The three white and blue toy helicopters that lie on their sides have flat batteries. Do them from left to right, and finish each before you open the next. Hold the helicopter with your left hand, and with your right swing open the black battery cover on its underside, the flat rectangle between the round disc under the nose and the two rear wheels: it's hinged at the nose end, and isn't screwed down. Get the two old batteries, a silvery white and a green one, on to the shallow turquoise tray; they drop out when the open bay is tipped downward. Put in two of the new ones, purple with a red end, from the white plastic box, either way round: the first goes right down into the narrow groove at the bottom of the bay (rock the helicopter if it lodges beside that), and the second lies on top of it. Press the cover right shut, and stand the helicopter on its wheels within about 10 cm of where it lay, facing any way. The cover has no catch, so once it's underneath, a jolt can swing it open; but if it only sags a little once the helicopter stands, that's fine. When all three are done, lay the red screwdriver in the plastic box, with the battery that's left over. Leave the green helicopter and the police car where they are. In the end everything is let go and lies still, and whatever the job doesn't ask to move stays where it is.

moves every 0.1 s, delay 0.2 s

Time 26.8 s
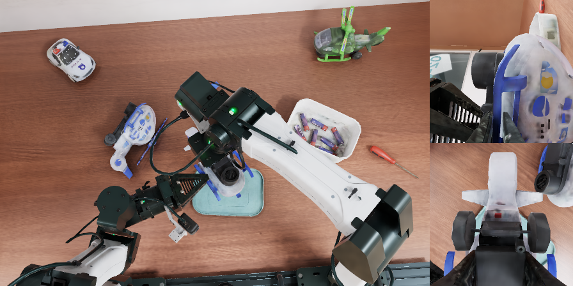C571 R497678306479597512580510559032 L495680292591504540497600498006

R509480492507501505500 L499507501496499501495
R507486493506501503500 L498505501497498500495
R504492497504501501500 L498504501
R502494499503501500500 L498504501
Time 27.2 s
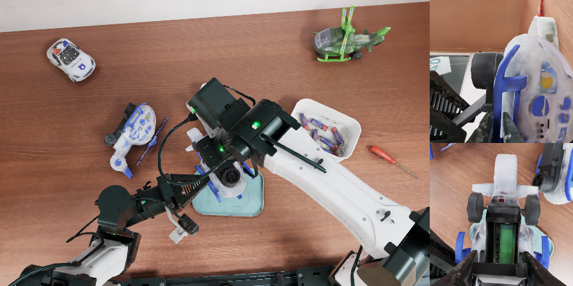C571 R500673303473595517580512559032 L496680292592505539496600497006

R501496501 L498505502497498500495
R501497501 L498505502497498500495
R501497501 L498504501498498500495
R500496501 L498503501
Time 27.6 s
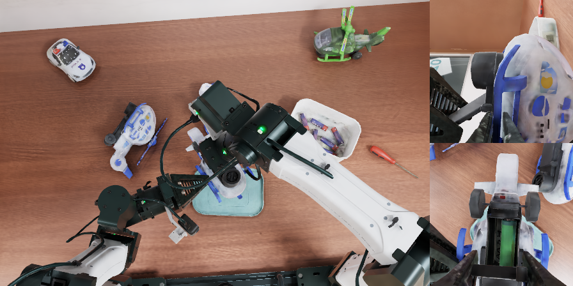C571 R500672303473595518580511560032 L496681292592505539496600497006

R500496501 L498503500
R501497501 L499502500
R500497501 L499502500
R500497501
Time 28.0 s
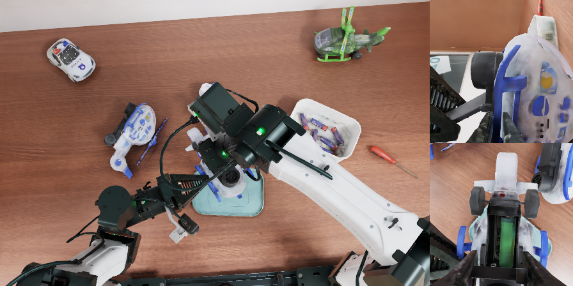C571 R500672303474595519579510560032 L495681292591505541496600496006

R500497501
R500497501
R500497501
R500497501500501501514
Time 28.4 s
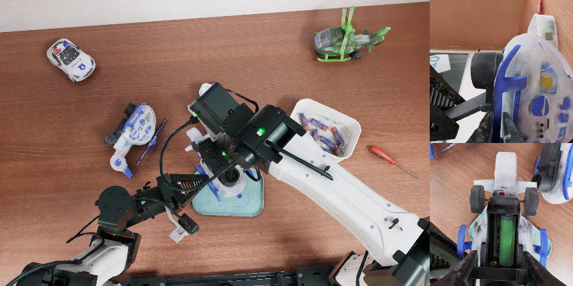C571 R500672303474595519580510560032 L495681292591505541496600496006

R500497501500501501512
R499501501500500500505 L503495498502503500495
R498510502499499498500 L505486498506505499495
R491515512493498493500 L505486498506505499495
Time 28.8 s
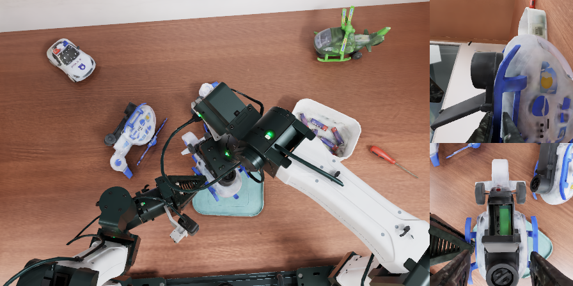C571 R500668302471593522581512558044 L494685293589509545495599489005

R483516523488497490500 L505485498507505499495
R477516529486496489500 L504488499506504499495
R477514530487496491500 L503491500504503500495
R483511520492496495500 L502495500503502500495
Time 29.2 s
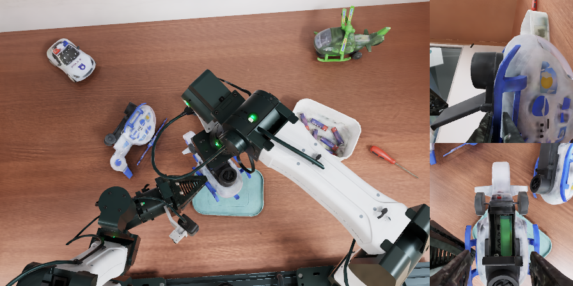C571 R496670307480597512582510557044 L494683293590507543496600492005

R489512511497496499500 L501497500
R497513502498497500472
R500514499497497499472
R506515492497497499487
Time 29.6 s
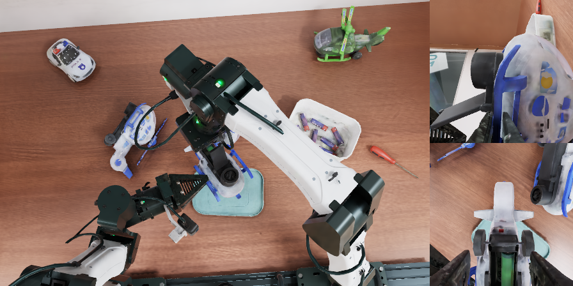C571 R492671313483598508581509557029 L495681292591506541496600494005

R511513485497497499500
R517505478497498499500
R519494475
R519491473
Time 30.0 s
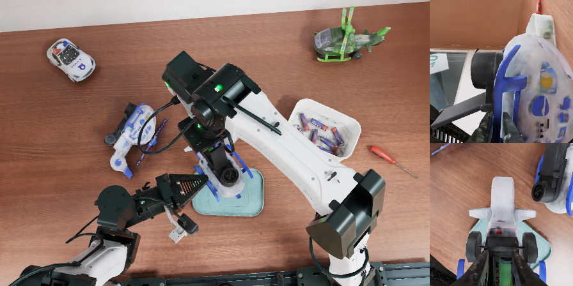C571 R495675309485599506581509557016 L495681292591506541496600495005

R520494472
R518499474
R514502476
R509505481
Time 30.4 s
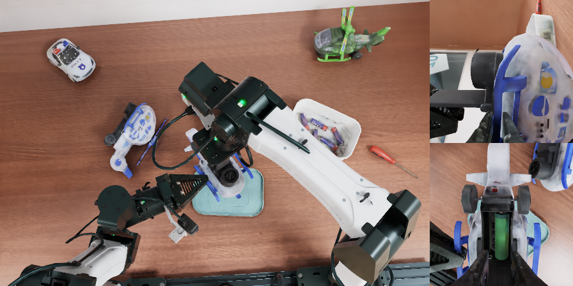C571 R502671302484598507581510558016 L495681292591506541496600495005

R506506484
R507493489
R510479492498499499500
R519471499500502500500
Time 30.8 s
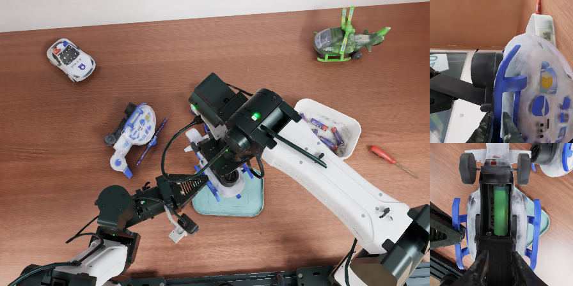C571 R505669298485599505581509557016 L495682292591506541496600495005

R524469509503505503500
R522480510502505502500
R527489512502506501500
R531497514502506500500
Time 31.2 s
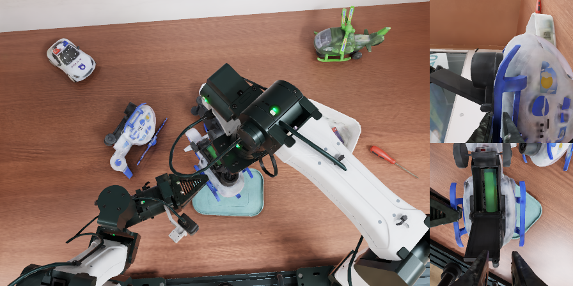C571 R511662299485599507585509552016 L495682293591506542496600495005

R537502516502507499500
R539511515501507497500
R538519516501507497500
R539524516500507496500
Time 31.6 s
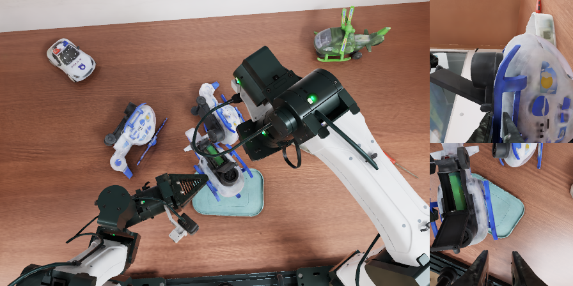C571 R521660304484598512590509543016 L495682293591506542496600495005

R528519509499504496500
R528519508499504496506 L503500499498495502495
R531521511501505497506 L505500499495491504495
R539525514501507496500 L505495499497487505495
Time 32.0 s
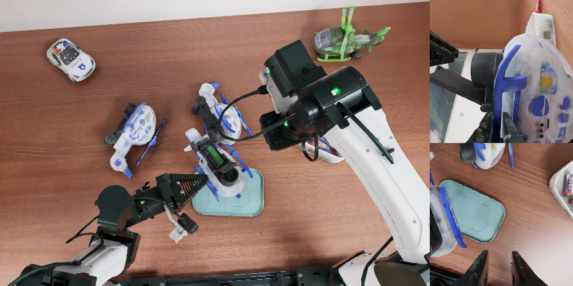C571 R532665310486598515594508534020 L495683292590510543494599490005

R529519508500504496500 L502492502501489503495
R529520507499504496500 L501493505501487504495
R531522509500505496500 L502498504497485505495
R539526512500507496500 L504495503497484505495
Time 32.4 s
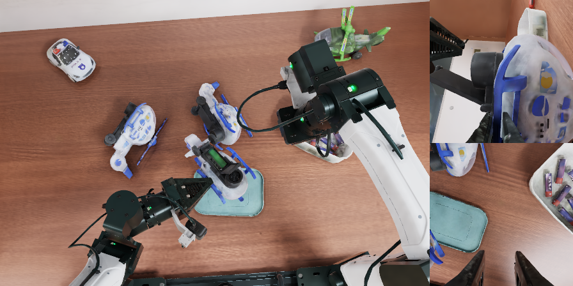C571 R541670315489598518597506525022 L497683291585518550489598484005

R528520506499504496500 L501489508501486502495
R528520505499504496500 L500488510499485501495
R530524508500505497500 L502491508496484502495
R539529510499507496500 L505490505495483502495
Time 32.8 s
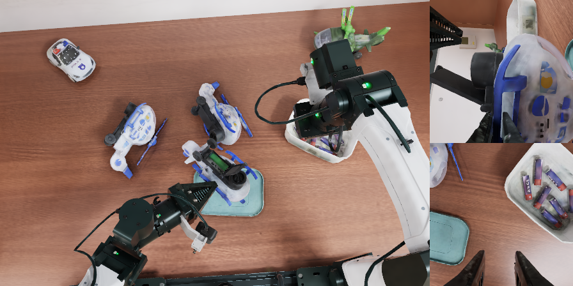C571 R550675319492597521599505516022 L499684290577525558484596479005

R529523504498504496500 L501487508498485500495
R528524504498504496500 L500487510497483500495
R530528507498505497500 L501489508495483500495
R538533508497507496500 L505489506494482500495
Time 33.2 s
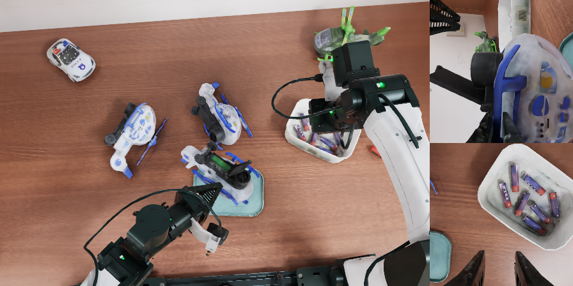C571 R557679323494597524600503509022 L501684290570532564482595473005

R528529503496504496500 L502489508497485498495
R516524497494501497500 L503490509494481499495
R507518495495499498500 L505493507491478501495
R505516495495498498500 L511491506489475500495
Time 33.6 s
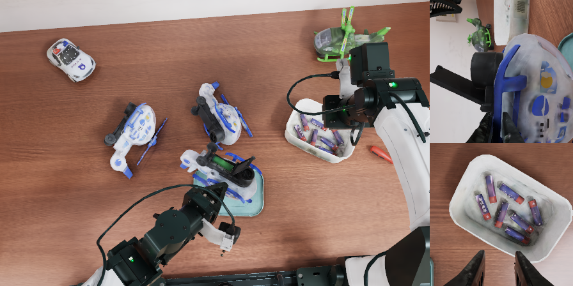C571 R566683326498596526600502501022 L505684289559541570481591463005

R505516495495498498500 L510488508490472498495
R505516495495499498500 L508488510490470496495
R504514496496499498500 L508489510490469495495
R503508498 L509491509489469494495
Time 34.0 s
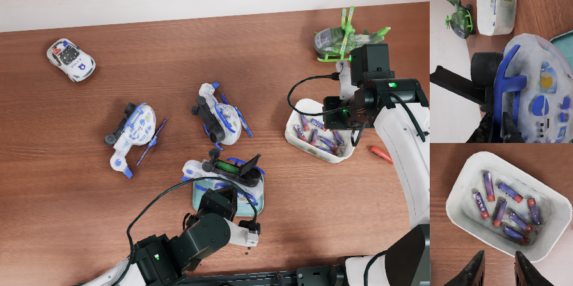C571 R566686325498597523600501502022 L511684289540555573483583447005

R502503499 L511492508489470492495
L512493508490471490495
L513494507490471490495
L513497507490472490495
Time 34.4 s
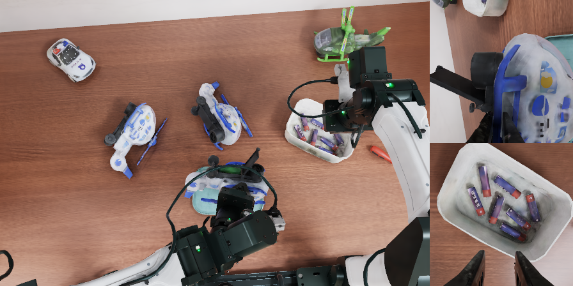C571 R567687325499597522600500503022 L514685290523565572495575434005

L514499506490472490495
L513502506490473489495
L514504505489473489495
L512506504488474488495
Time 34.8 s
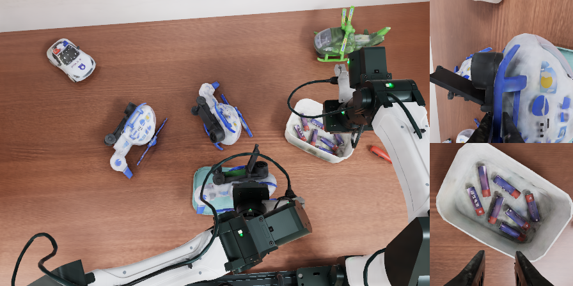C571 R567687325499597522600500503022 L519686291507575566515565425005

L511508505488475488495
L509510505487475488495
L506511506487475488495
L505511505487476488495
